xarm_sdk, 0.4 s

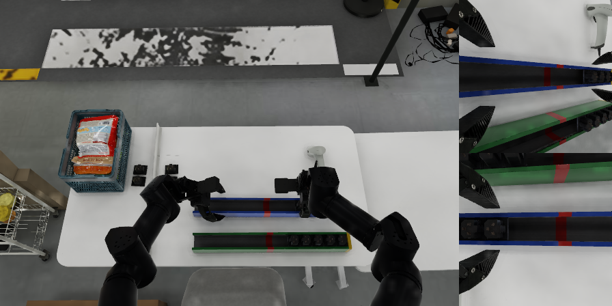R 486 -263 67, 0 1 -100, 100 -5 0, 72. L 500 23 46, -3 -62 -79, -100 4 0, 94. Camera 70 6 1362, 45 0 -90, -4 -100 -1
right.set_servo_cartesian([486.5, -263.2, 66.5, 179.9, -0.4, 87.4])
right.set_gripper_position(657)
left.set_servo_cartesian([499.6, 23.0, 46.1, 179.9, -38.1, -92.1])
left.set_gripper_position(849)

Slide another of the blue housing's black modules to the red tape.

right.set_servo_cartesian([486.5, -263.5, 66.6, 179.8, -0.4, 87.4])
right.set_gripper_position(290)
left.set_servo_cartesian([499.6, 23.2, 47.1, 179.9, -38.1, -92.3])
left.set_gripper_position(489)
